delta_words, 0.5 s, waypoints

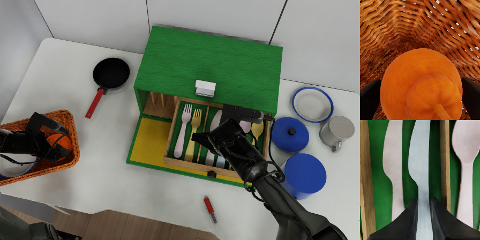R 118 808 304, 11 95 29, 97 -4 -25, 14. L -389 939 349, 35 90 26, 85 -18 -49, 87. Camera 990, 0 91 42, 100 0 0

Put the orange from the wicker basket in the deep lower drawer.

R near 2 cw 1 close 14 L tipaway 0 close 17
